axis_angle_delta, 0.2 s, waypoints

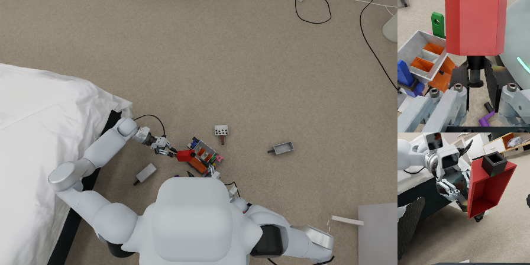R 293 15 341, 68 72 10, 69 -59 -43, 100. L 356 100 284, -32 -81 -48, -94 31 11, 18. Camera 43 -14 1495, 34 0 -94, 1 -100 0

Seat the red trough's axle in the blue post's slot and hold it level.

right position: 0.0 -0.3 0.1; rotation: 0.10 0.05 -0.99 0.3; gripper: 10.1
left position: 0.2 0.0 -0.2; rotation: 0.88 -0.28 0.39 0.1; gripper: 0.3
